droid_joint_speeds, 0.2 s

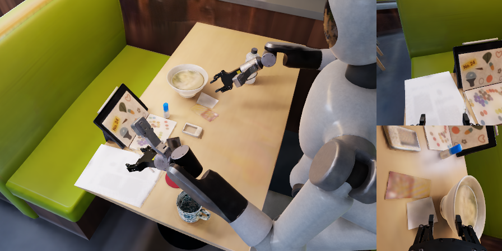R joints -17 51 3 -115 -20 12 35, 451 -286 115, 74 30 -59, 66 -22 72, 39. L joints -16 19 9 -104 -28 60 6, 564 217 160, 80 -16 -57, -19 -98 1, 69. Camera 184 667 987, 25 -60 -76, -92 -39 0

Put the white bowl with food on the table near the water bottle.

[0.58, 0.07, -0.58, -0.12, -0.47, 1.01, 0.36, 0.42, 0.00, 0.00, 0.00, 0.00, 0.00, 0.00, 0.00, 0.00]
